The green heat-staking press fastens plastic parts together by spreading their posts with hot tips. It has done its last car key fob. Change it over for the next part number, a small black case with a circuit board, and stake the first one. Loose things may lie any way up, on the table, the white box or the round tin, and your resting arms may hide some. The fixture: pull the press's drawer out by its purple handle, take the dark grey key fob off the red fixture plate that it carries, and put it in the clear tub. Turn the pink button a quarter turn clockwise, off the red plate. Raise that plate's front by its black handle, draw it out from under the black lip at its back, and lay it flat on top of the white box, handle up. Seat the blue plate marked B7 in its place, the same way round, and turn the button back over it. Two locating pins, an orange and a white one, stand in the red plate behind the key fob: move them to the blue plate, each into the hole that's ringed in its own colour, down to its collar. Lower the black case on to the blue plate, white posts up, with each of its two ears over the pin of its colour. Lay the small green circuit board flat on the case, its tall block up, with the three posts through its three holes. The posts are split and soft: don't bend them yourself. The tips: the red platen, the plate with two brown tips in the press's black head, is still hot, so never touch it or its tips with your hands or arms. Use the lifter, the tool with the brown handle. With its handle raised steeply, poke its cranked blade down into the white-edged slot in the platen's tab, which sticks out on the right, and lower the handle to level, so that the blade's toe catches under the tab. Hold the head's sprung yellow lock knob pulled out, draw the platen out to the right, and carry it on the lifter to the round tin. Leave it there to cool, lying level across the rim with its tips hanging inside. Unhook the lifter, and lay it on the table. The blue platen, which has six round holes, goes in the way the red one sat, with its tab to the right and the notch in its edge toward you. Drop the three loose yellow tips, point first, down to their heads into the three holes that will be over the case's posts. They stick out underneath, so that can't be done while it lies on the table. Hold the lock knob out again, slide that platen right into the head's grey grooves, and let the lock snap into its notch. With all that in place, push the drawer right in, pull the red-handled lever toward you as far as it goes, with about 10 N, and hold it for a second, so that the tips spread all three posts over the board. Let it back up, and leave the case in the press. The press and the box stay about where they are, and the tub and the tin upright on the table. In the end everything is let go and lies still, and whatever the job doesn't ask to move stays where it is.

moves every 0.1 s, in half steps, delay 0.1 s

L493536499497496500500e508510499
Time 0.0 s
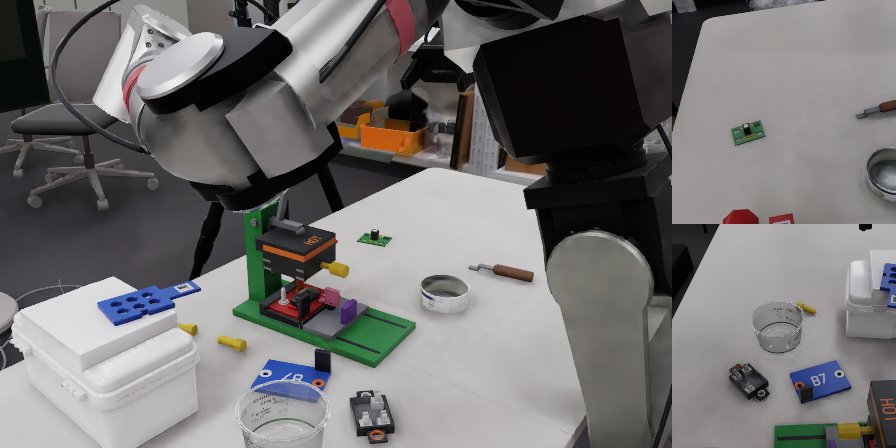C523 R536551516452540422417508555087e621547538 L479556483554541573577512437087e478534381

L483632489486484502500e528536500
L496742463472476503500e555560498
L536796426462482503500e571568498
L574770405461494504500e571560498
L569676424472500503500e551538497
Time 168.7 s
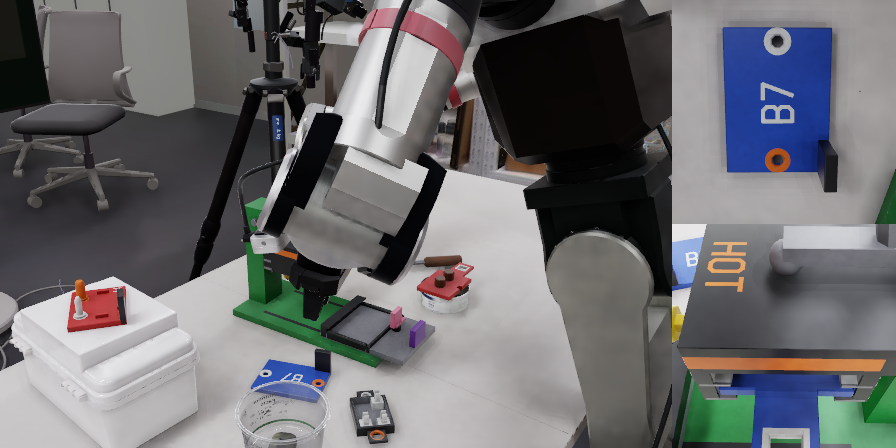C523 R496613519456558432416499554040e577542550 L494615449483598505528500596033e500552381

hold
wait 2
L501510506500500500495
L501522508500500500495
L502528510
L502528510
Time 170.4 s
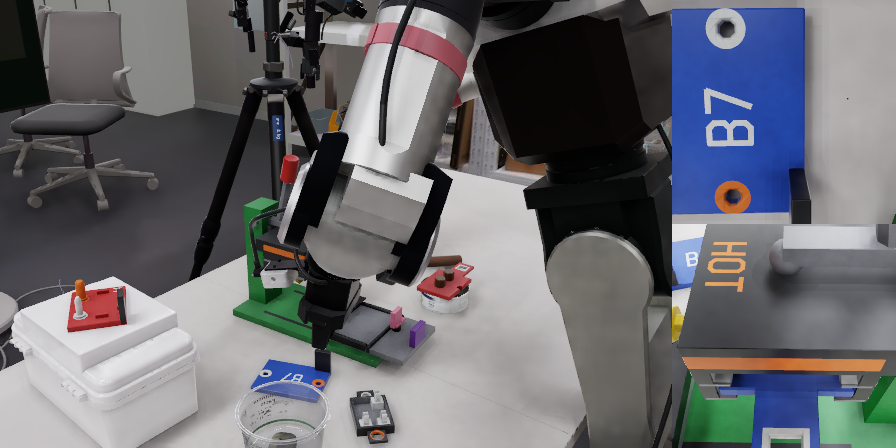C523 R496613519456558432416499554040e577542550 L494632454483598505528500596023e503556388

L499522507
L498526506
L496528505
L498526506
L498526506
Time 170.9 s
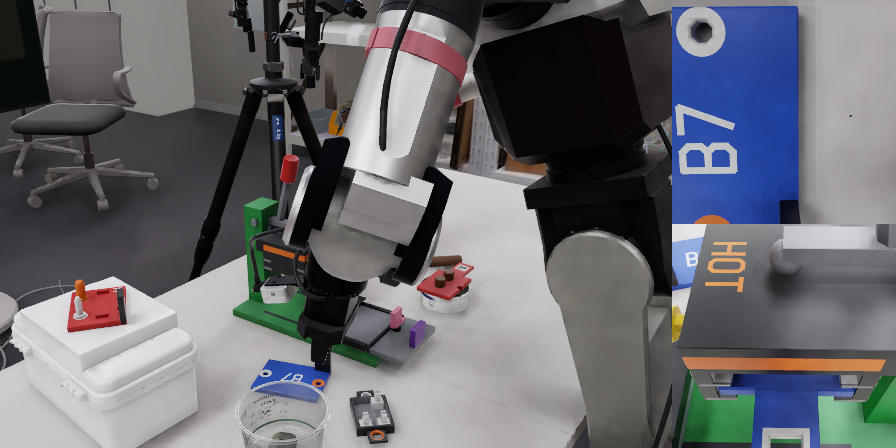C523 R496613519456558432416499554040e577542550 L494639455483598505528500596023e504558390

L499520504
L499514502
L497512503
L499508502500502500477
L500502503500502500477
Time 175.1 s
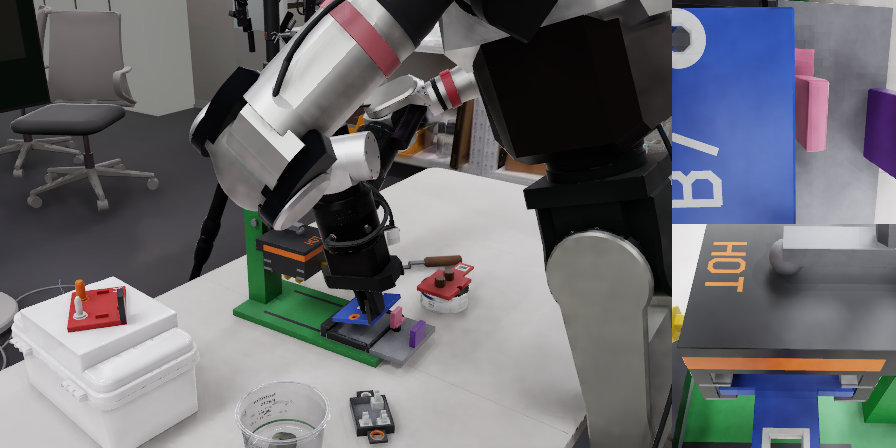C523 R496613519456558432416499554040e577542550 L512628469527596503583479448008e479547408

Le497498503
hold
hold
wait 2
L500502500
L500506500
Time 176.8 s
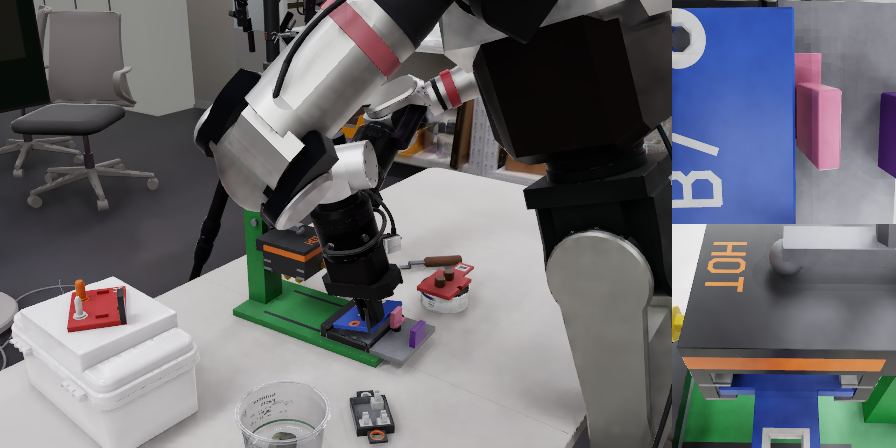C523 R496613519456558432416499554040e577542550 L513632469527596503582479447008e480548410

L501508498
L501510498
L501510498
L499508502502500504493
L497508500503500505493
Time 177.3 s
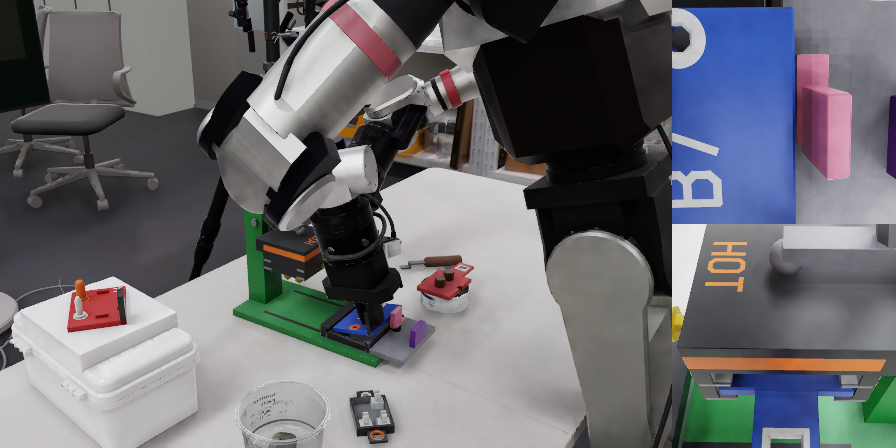C523 R496613519456558432416499554040e577542550 L512634469525597504582480447008e481549410

L500504500
L497504500503500505493
L496506502505500509493
L498504499503500505493
L500504500503500505493
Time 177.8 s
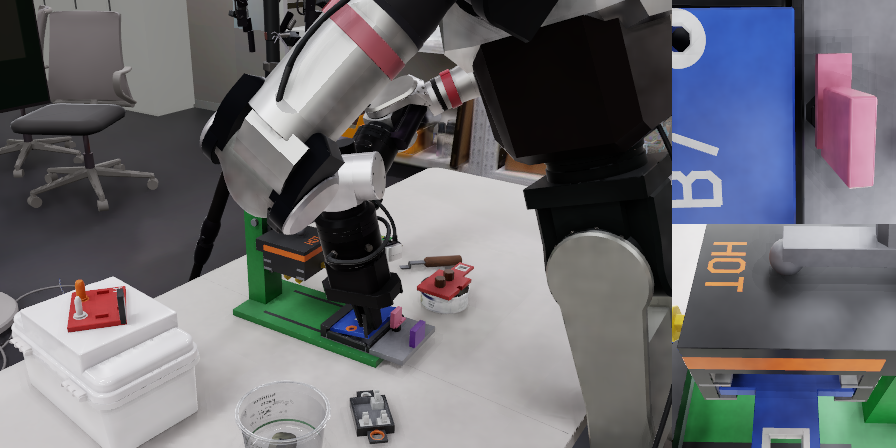C523 R496613519456558432416499554040e577542550 L512635470521598507583486446008e482549409

L500508500507500508493
L503508500508500509493
L503508497507500511493
L501504498503500505493
L501504498503500505493
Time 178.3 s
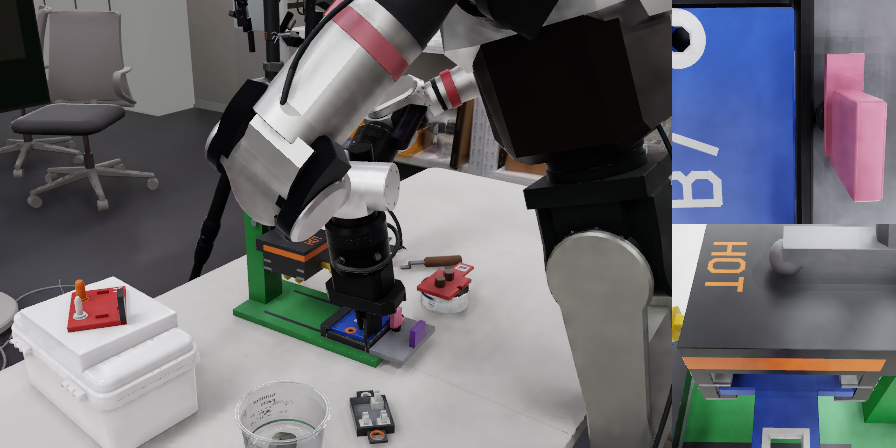C523 R496613519456558432416499554040e577542550 L512636470513598512584495446008e483550407

L501506498505500509493
L504506498503500505493
hold
hold
hold
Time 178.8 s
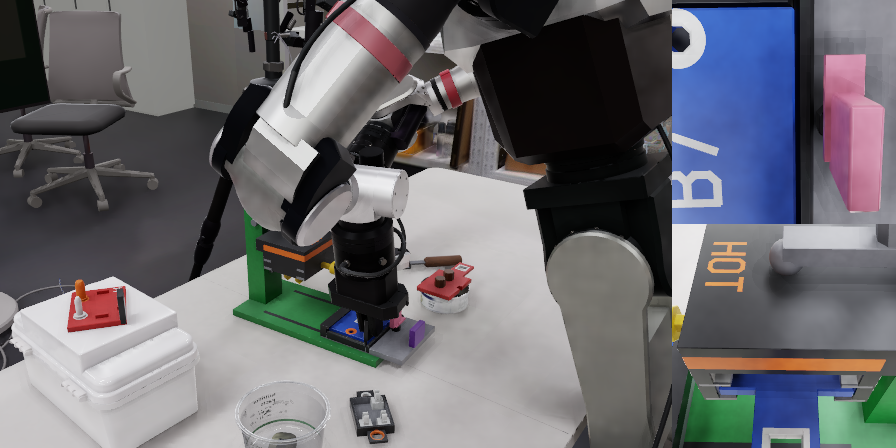C523 R496613519456558432416499554040e577542550 L512637470510598514584500446008e484551406

hold
L501500498500500500514
L500500500500500500509
L500500500500500500505
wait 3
L498490499
L497480497
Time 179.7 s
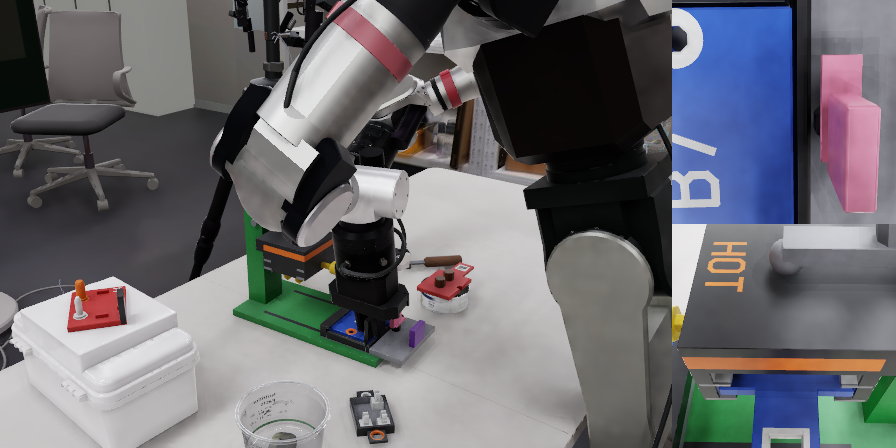C523 R496613519456558432416499554040e577542550 L512637470510598514584500446016e484550405

L492452494
L490426490
L510420510507500498500
L531424528512500494500
L522456520508502496500
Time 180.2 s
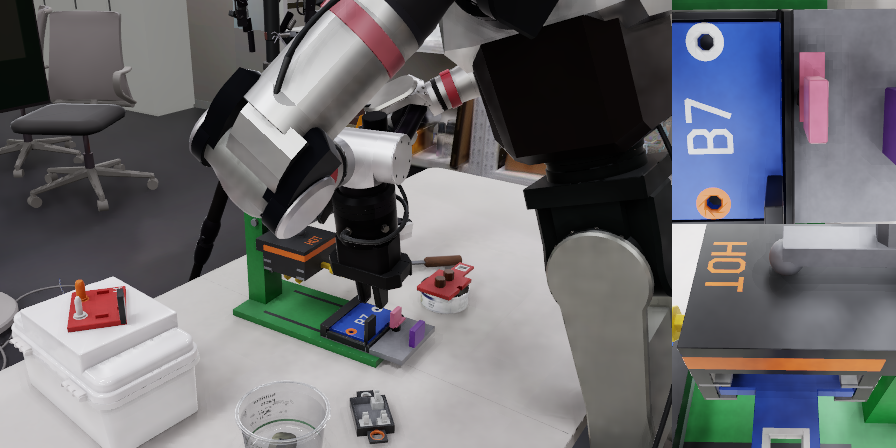C523 R496613519456558432416499554040e577542550 L515620471512598518584500446016e480547403

L503488505
hold
hold
L503506503503500497500e504502495
L512520510509500492500e518512481
L524536514517500485500e535522466
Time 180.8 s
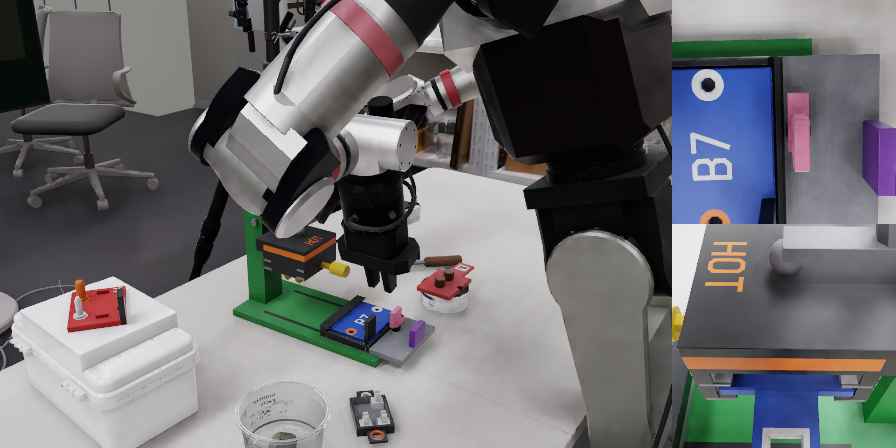C523 R496613519456558432416499554040e577542550 L517620473515596522583500445016e482548401

L526542516521498484500e544524461
L518538509520496488500e543520463
L510526503512498494500e530512475
L506512499e512506492
hold
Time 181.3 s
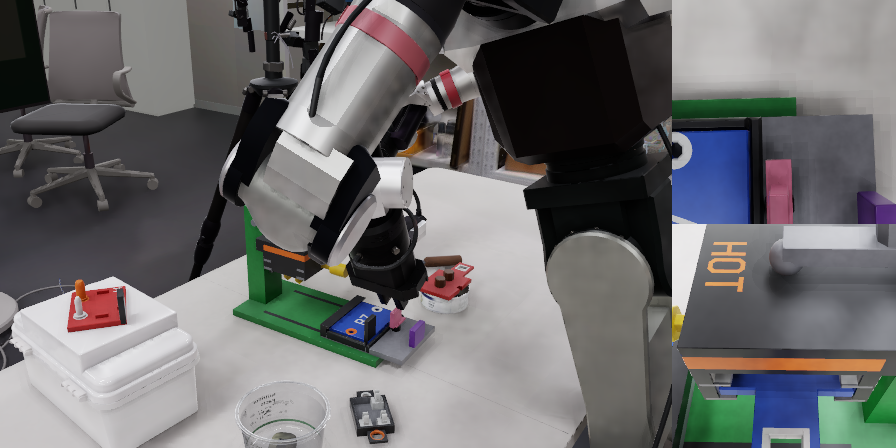C523 R496613519456558432416499554040e577542550 L521628475523591535584500445016e490552394

hold
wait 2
L502506504500498500507
L502512507500498500507
L503514505
L505514504
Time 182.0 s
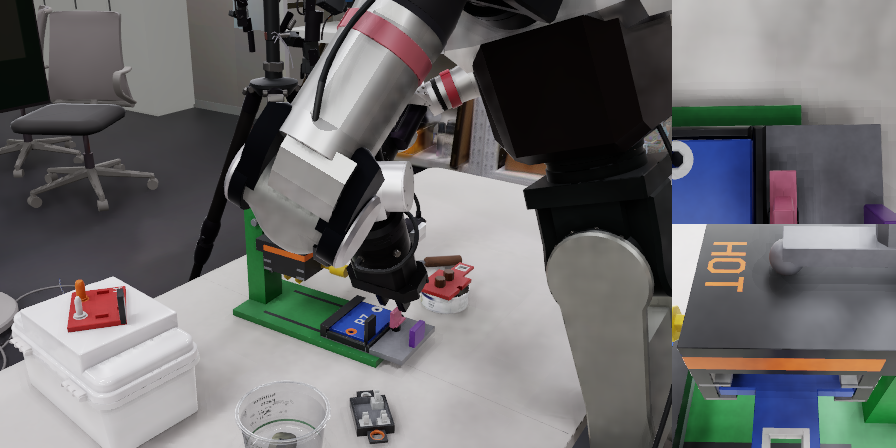C523 R496613519456558432416499554040e577542550 L521630476523591535584500446022e491553395

L505512504
L502510504
L502510504
L502508504
L502508504
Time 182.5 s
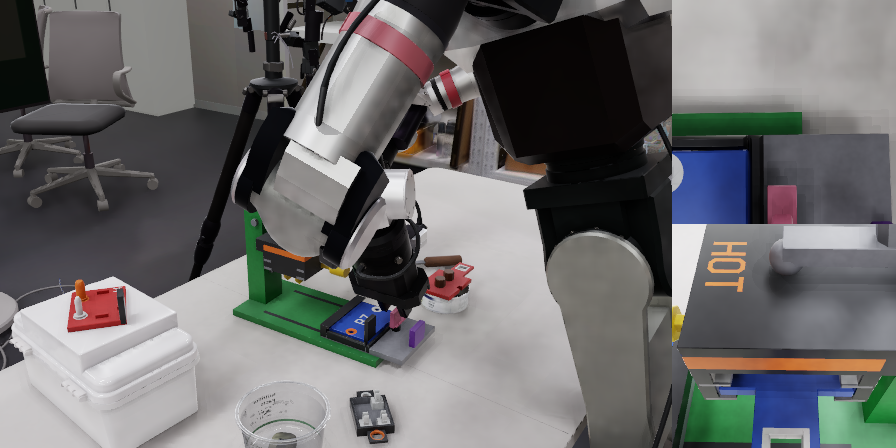C523 R496613519456558432416499554040e577542550 L522633477523591535584500446022e492554397

L502506504
L503506503
L502506504
L502508504
L502506504
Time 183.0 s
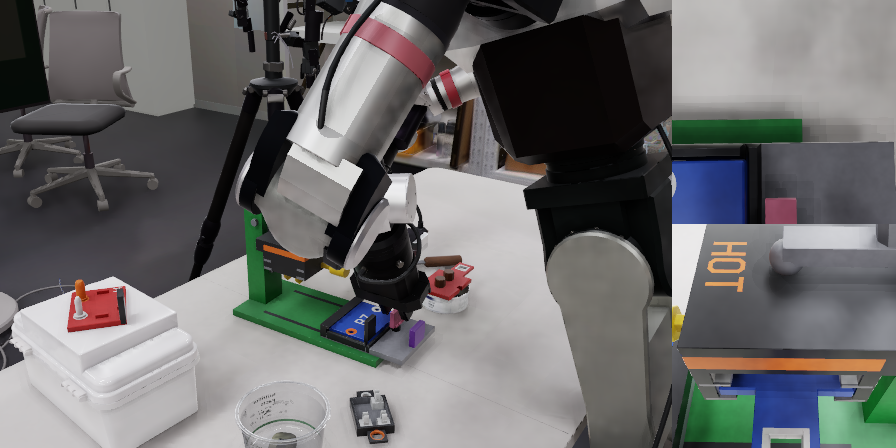C523 R496613519456558432416499554040e577542550 L523634478523591535584500446022e493555398

L502506501
L500506503
L502506504
L502506504
L502502501500502500477
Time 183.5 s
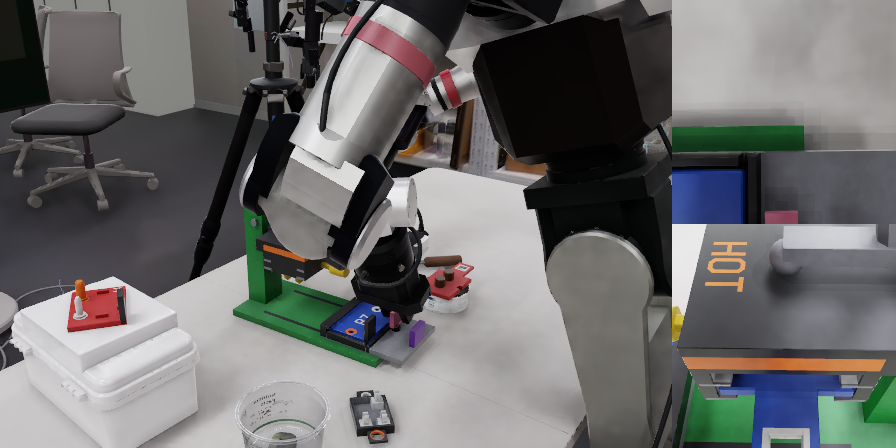C523 R496613519456558432416499554040e577542550 L523636479523591535584500446022e493555398

L500500500500502500477
L500500500500500500491
L500500500500500500493
L500500500500500500493
L500500500500500500493
L500500500500484500493
L499500502500468500493
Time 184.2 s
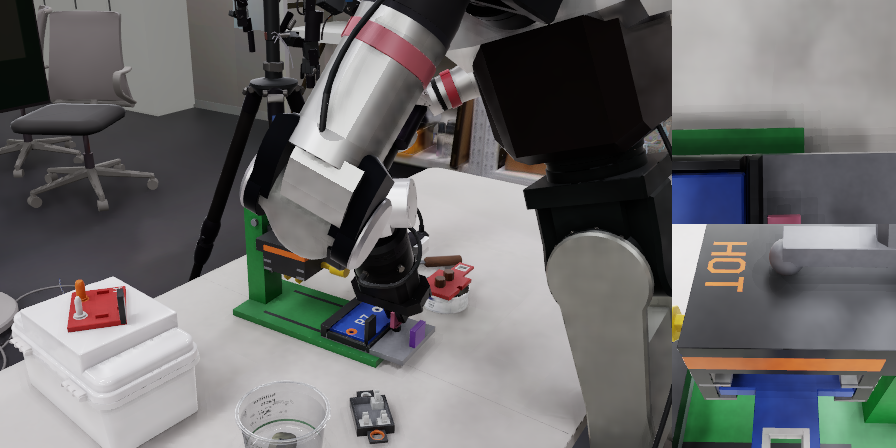C523 R496613519456558432416499554040e577542550 L523636479521591536587500450008e496556398

L500500500500462500493
L500500500500462500493
L500500500500462500493
L500500500500462500493
L500500500500464500493
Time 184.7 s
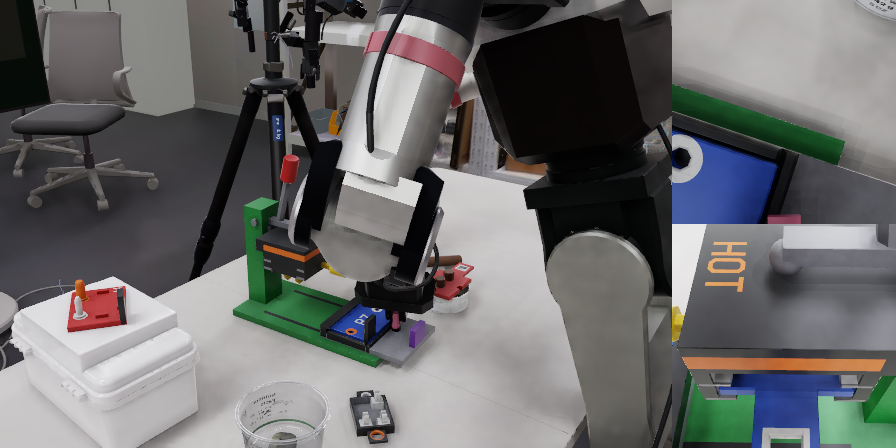C523 R496613519456558432416499554040e577542550 L523636479507591542599500484008e508560393

L500500500500464500493
L500500500500462500493
L500500500501462498493
L500500500501462498493
L500500500500462500493
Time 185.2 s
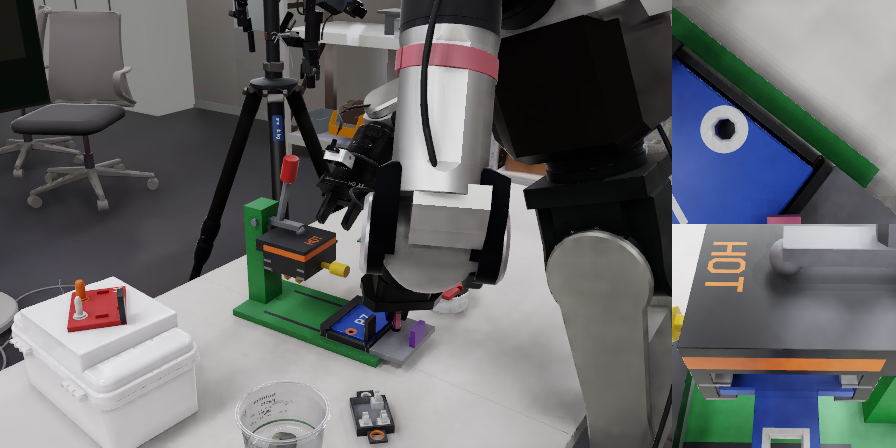C523 R496613519456558432416499554040e577542550 L522636479492590542598500518008e523561392

L500500500498462499493
L501500498498462499493e534502512
L501500498500462500493e524502512
L500500500500464500493
L500500500500462500493
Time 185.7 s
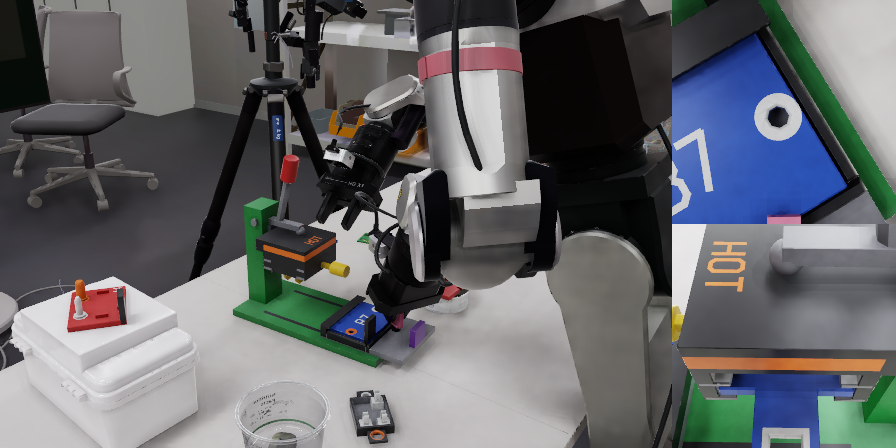C523 R496613519456558432416499554040e577542550 L522636479478591536586500552008e534562394

L500500500500462500493
L501500498500462500493e506504521
L501500498500462500493e494506521
L500500500500466500493
L498500499500464500493
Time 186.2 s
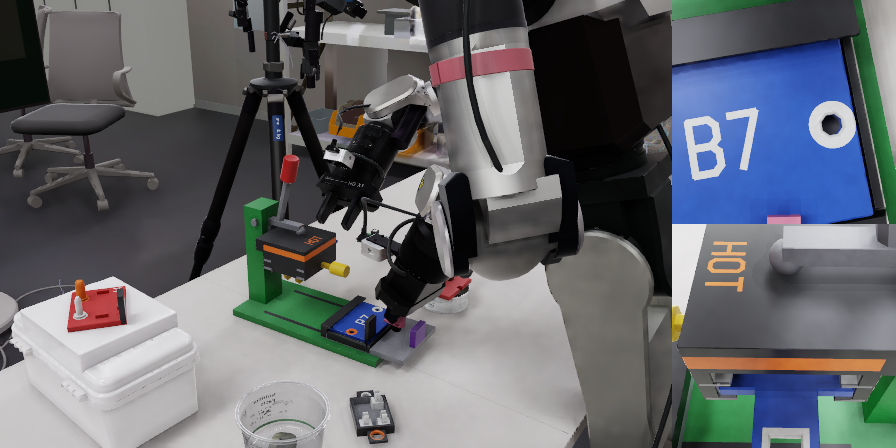C523 R496613519456558432416499554040e577542550 L522636478467590526562500578008e539562399

L500500500498478499493e500502516
Le485504506
hold
hold
hold
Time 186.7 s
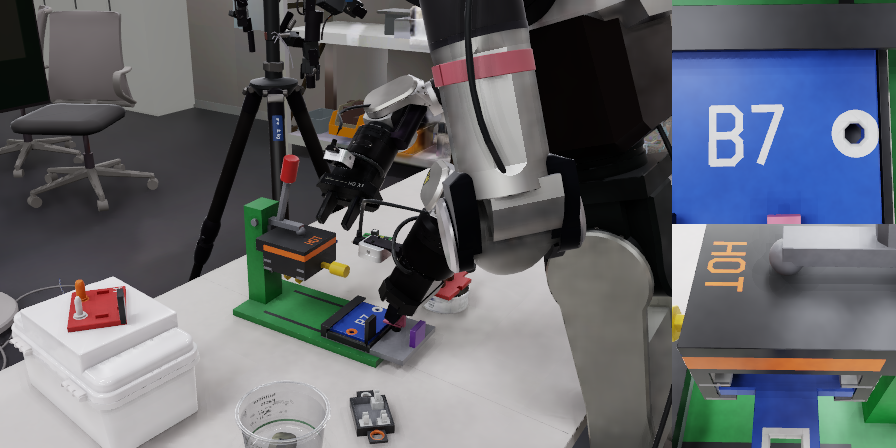C523 R496613519456558432416499554040e577542550 L522636478465591522554500584008e541562402

L500500500500500500514
L500500500500500500513
L500500500500500500509
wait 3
L503492497
L505484497
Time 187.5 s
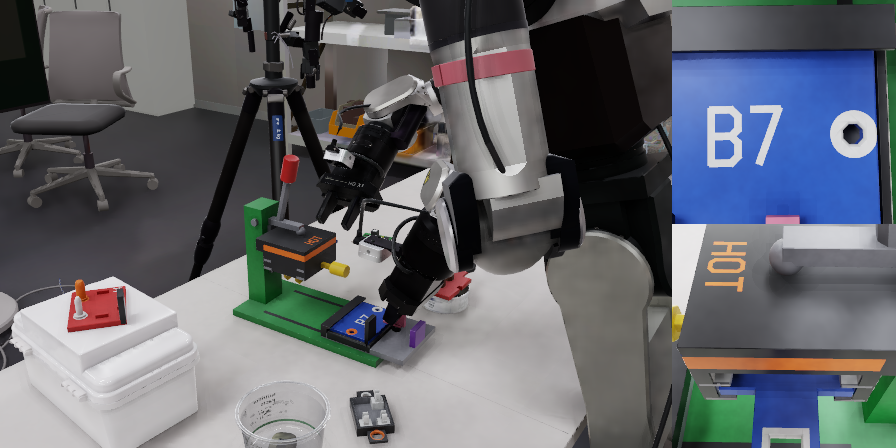C523 R496613519456558432416499554040e577542550 L522635478465591523554500584019e540562402

L514466488e477502484
L520450485e471502479
L512468494
L503492500
hold
